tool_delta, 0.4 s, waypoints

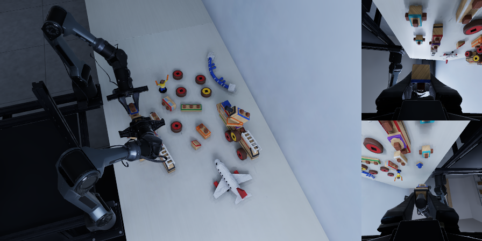R -159 937 626, -31 53 79, -94 -3 -35, 31. L -189 954 693, 30 47 -83, 93 5 36, 31. Camera 1129, 0 83 56, 100 0 0

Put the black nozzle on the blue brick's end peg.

R498504501498499500489 L500500500500500500489
